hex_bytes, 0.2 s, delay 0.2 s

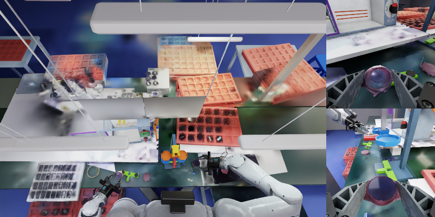R 224 1160 259, -89 44 10, 11 1 99, 45. L -270 1206 191, 39 43 82, 90 0 -43, 45. Camera 1284, 1 87 49, 100 -1 0

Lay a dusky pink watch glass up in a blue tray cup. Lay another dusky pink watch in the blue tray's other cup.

93981A8A37B680B812FEF9A89BE8F46D07E7890FFF
